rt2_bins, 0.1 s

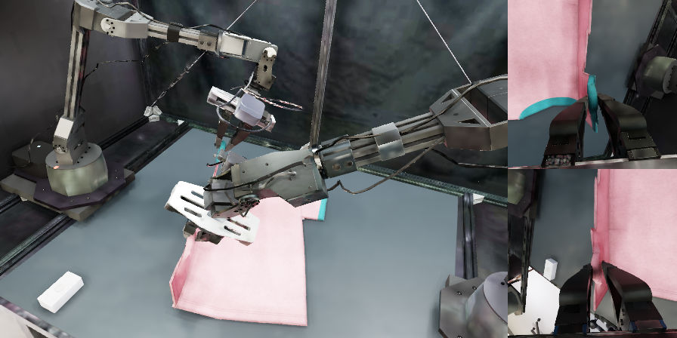R -101 64 121, 18 56 -81, 31 -81 -50, 11. L 124 126 169, -39 29 -87, -39 80 44, 11. Camera -472 -222 588, 74 34 -57, 43 -90 2

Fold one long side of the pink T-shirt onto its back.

0 129 126 126 129 129 127 255 129 124 125 129 128 127 255
